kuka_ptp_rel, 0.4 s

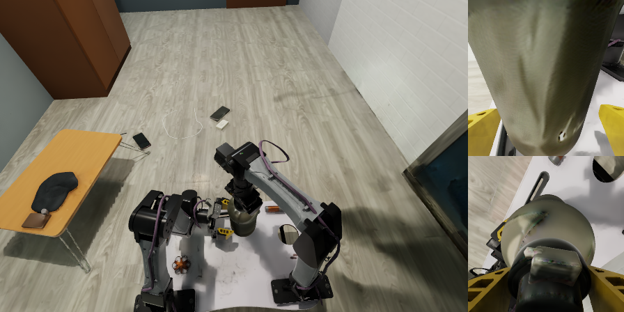R joints 36 98 100 -92 0 90, 243 -57 210, 0 -1 -100, -81 -58 1, 65. L joints -17 119 32 60 83 24, 245 -16 68, -19 -98 -6, -98 18 4, 94. Camera -92 -10 881, 62 -4 -78, -9 -100 -2

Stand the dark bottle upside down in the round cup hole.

R: PTP_REL {A1 -0.27, A2 -0.27, A3 -0.30, A4 0.40, A5 -0.31, A6 -1.07}
R: GRIP(23.6)
L: PTP_REL {A1 -1.60, A2 0.42, A3 1.91, A4 -2.48, A5 -0.13, A6 0.72}
